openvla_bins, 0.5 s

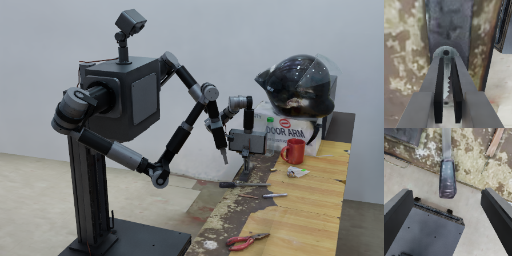R 132 119 1796, 26 91 34, 2 35 -94, 50. L 233 169 1922, 1 94 35, -95 -11 31, 5. Base. Camera 857, 0 -94 -34

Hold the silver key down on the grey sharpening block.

132 170 145 128 129 127 138 129 130 127 127 128 127 0 128 128 128
